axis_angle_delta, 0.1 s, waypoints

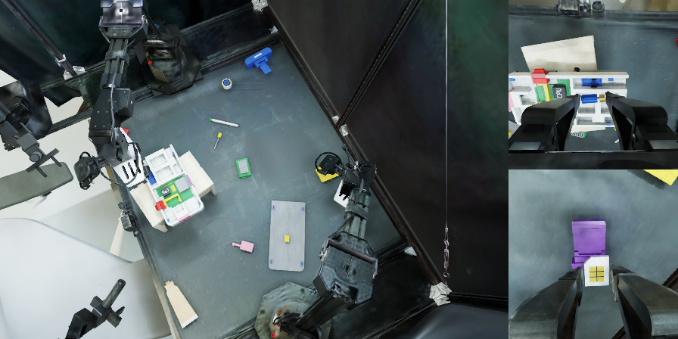R 330 -224 38, 3 -10 -99, 91 41 -1, 19. L -188 63 211, -2 -2 -100, -5 100 -2, 30. Camera -40 -298 1037, 13 27 -95, 90 -44 0

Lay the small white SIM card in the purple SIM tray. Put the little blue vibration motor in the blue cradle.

right position: -0.2 0.1 -0.5; rotation: 0.73 0.36 0.57 0.5; gripper: 0.0
left position: 0.0 0.2 -0.7; rotation: 0.89 -0.02 0.46 1.6; gripper: 0.0
